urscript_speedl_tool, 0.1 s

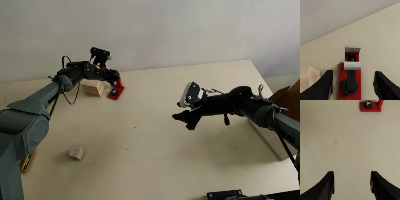R 103 532 322, -65 71 29, 40 -1 92, 49. L -180 578 541, 24 75 61, 93 1 -37, 51. Camera 723, 0 82 57, 100 0 0

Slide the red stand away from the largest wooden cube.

speedl(in_tool([0.000, 0.000, 0.000, 0.00, 0.00, 0.00]), a=5) # right
rq_move(126) # right
speedl(in_tool([0.000, -0.007, 0.087, 0.00, 0.00, 0.00]), a=5) # left
rq_move(122) # left
